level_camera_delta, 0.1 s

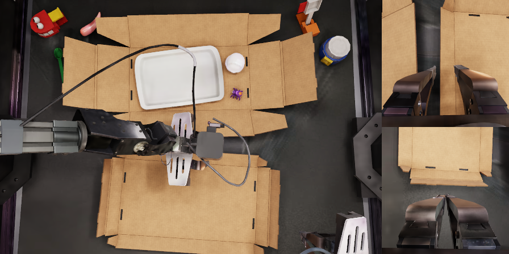R 214 574 -137, -39 90 19, 4 -20 98, 0. L 34 687 16, 56 82 -12, -7 -10 -99, 27. Camera 717, 0 99 12, 100 0 0

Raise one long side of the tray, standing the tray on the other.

R500500500 L493514494489500503501
